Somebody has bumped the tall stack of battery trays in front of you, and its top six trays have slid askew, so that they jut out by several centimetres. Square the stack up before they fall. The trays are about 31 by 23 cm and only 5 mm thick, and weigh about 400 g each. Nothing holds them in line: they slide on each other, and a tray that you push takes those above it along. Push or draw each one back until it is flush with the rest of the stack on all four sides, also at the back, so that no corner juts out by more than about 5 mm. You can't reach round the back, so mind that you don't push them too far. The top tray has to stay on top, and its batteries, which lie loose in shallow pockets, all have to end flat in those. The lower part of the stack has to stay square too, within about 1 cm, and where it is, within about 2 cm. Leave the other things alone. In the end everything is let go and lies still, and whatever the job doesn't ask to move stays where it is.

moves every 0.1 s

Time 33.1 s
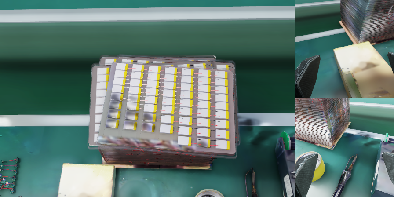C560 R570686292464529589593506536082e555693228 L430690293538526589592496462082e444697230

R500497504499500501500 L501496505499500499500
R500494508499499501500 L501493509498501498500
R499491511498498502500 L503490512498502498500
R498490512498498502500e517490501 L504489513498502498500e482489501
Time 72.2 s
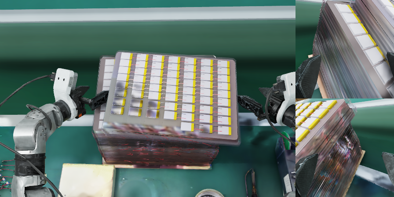C560 R555677359442538572581539545082e568663284 L462680362559538571580461455080e435668289

R495499500 L507493500502503499500
R495498500 L507493500502502499500
R495499500 L507493500502502499500
R495499500 L507493500502502499500
R497499500500499500500 L502495500
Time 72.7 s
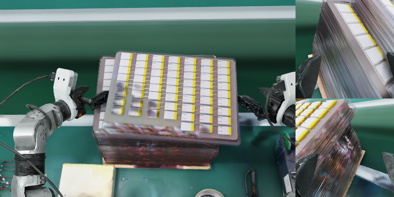C560 R555677359442538572581539545082e568663284 L462680362559539571580460455080e435668289

R498499500 L497496500502501500500
R500499500500501499500 L493497501
R501499500 L490499502502499501500
L489500503502498502500
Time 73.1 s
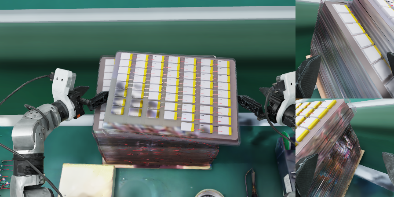C560 R556677359443538572581538544082e568662284 L462679362562537569578459452081e435667288

R503500499 L489501503501497503500
R506499499 L490502503501497503500
R509500499 L490504503500496503500
R511499498 L489503503500496503500
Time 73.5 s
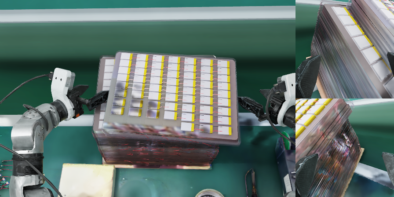C560 R556678358442539572581540543082e568662284 L462678362563536569577460451081e434667288

R510495499 L489503503500496503500
R507492499503501499500 L489504502500496503500
R506492498503501499500 L490506500499496503500
R504492497504500499500 L493507499499497502500
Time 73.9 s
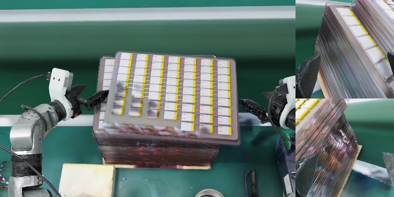C560 R558680357443541571582539542082e569662283 L460678362561536571579461452082e434667288

R503492496504500500500 L497505497
R502491496504500501500 L498505497
R502491496504500501500 L499504496
R502491496504500501500 L498504496
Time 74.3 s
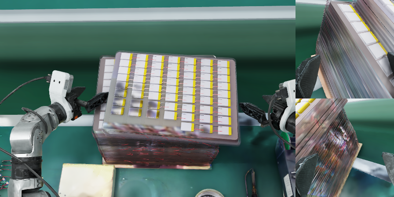C560 R558681356443541571582539543082e570664281 L460680362560537571580462453082e433668287

R503490497504500501500 L498503496
R502490498504500501500 L499504497
R501492498503500501500 L500504497
R500493498503500500500 L500505497
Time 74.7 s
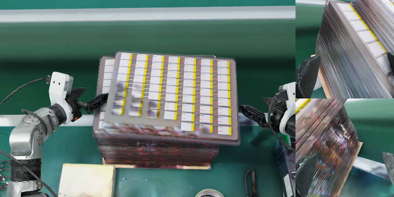C560 R558682355443541571581539543082e571665280 L460680361560536572580463453082e433669286

R500492498503500500500 L500505497
R501490499504500501500 L499505498
R502489500504501501500 L499505498
R503489501504501501500 L499505498
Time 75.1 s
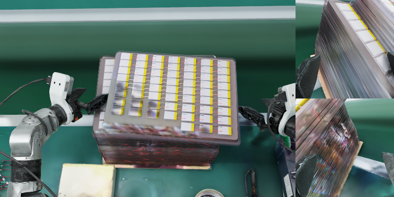C560 R558682354443541572582539543082e571666279 L460680361560536572580463452082e433670286

R502490501503500501500 L499506498
R502490501503500501500 L499505498
R502492501 L498505499
R501493501 L499505499
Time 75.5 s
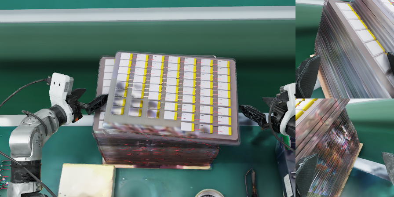C560 R558681354443540572582539543082e571666279 L460680360560536572579462453082e433670286

R501496500 L499504499
R500498500 L498504499
L499504499
L499504500
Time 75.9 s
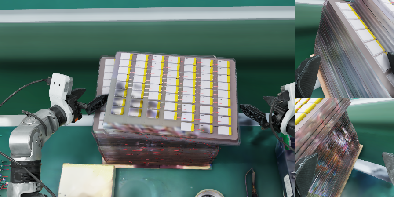C560 R558680354443538573581538544082e571666279 L460680360560536572579462453082e433670286

L499504500
L499503500
L499503500
L500503500
hold
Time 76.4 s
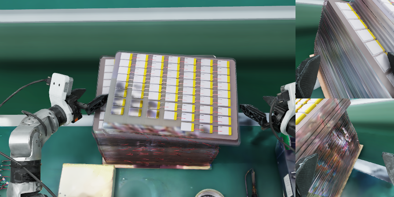C560 R558680354443538573581538544082e571666279 L460680360560535572579462452082e433670286

R495500500 L505504499
R489499500 L510507499
R486500500500498502500 L512506498499501499500
R486502499500497503500 L513506497499503498500
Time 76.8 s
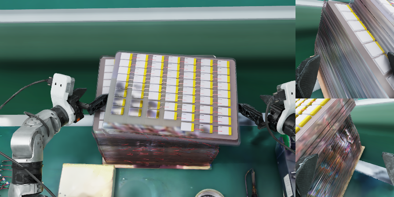C560 R556679354443538573582537544082e571666279 L461680361559534573580463453082e433671285

R487501499500496504500 L512506496498505498500
R483498499500495504500 L514506495498505497500
R479497498500493505500 L515507495498506497500
R474495498500492507500 L516506495498506496500
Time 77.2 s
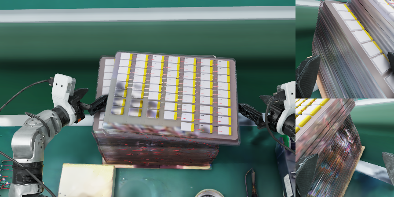C560 R556679354443538573582538544082e571667279 L462680360560533572579462452082e433671285

R469493498501490508500 L519506494498507496500
R464490498502489509500 L521505493498508495500
R460488497503487509500 L522502492498509495500
R455486497504485511500 L525499491498510494500
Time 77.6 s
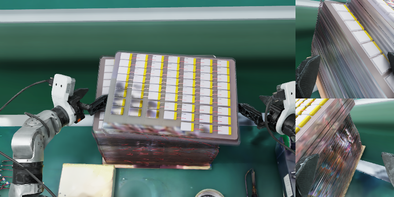C560 R556679354444538573582539542080e571667279 L462680360561532572578461451082e433671285

R455486496504485511500 L526499491498510494500
R450484497504483512500 L523498492498510495500
R445482498505482512500 L520496493499509495500
R445482498505482512500 L521496493499509496500
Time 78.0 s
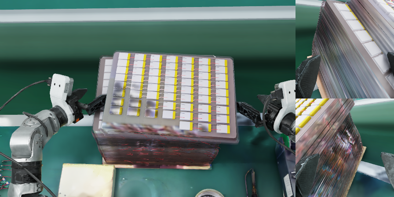C560 R554679355444538573582540542079e570667280 L461680360561533572578460452081e433671286

R445481499505482512500 L520496494500510496500
R444479500505482512500 L519496495500510495500
R442480501505482512500 L517496496500510495500
R443479501505482511500 L517496497500510495500
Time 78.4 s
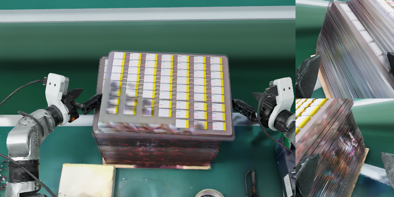C560 R551679357443538573581541542078e569667282 L458680361561534572578460452081e432669286

R442479501506482510500 L517496497500510495500
R442479502506482510500 L516495498501510495500
R441480503506483510500 L515495499501510496500
R440480503506483511500 L514495499501509496500
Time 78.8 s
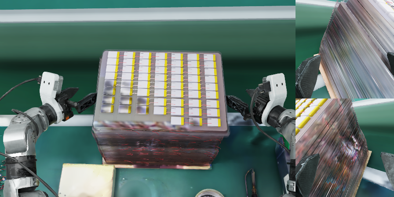C560 R548679360443537573581541542078e567667284 L454680362562534571577459452081e433667287

R443479501506483510500 L517495499501509496500
R447479497506482510500 L521495498502509496500
R450479495506482510500 L524496497502509496500
R455481494505484509500 L523496498502508497500
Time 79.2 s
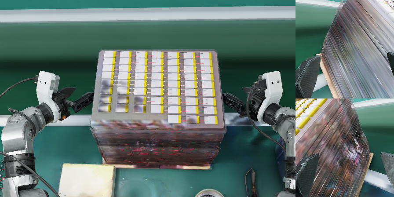C560 R546679361443537573580542542078e566667285 L453680362562534571577459452081e433666287

R460483494505485507500 L521496498501507497500
R463484494505486506500 L520496498501507498500
R466485495504487506500 L519496499501506498500
R469486495504488505500 L518497499501506499500
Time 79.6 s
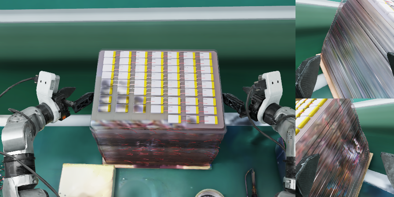C560 R546679361443537573581541542078e566667285 L453680362562534571577459452081e433666287

R471487495503489505500 L517497499501505499500
R472487495503489505500 L517497499501505499500
R474488495503490504500 L516497500501505499500
R475489495503490504500 L515498500501505499500
R476490496503491504500 L515498500501504499500
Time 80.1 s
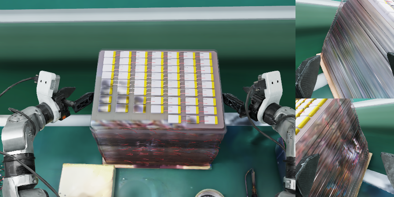C560 R546679361443538573581540542078e566667285 L453680362562535571578459452081e433665287

R478491496502491504500 L514498500501504499500
R480492496502491504500 L514497500502504499500
R481493496502492503500 L513499500501504499500
R483493496502493503500 L512499500501503499500
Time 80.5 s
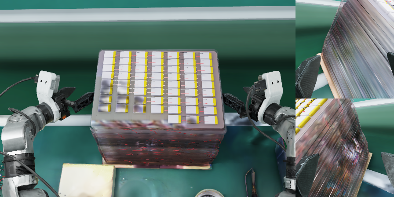C560 R547679361443538573581540543079e566666285 L453680362561535571578459452081e433665287

R485493497502493503500 L512499501501503499500
R486494497501494503500 L511499501501503499500
R488495497501495502500 L511500501
R490496498501496501500 L510499501501503500500
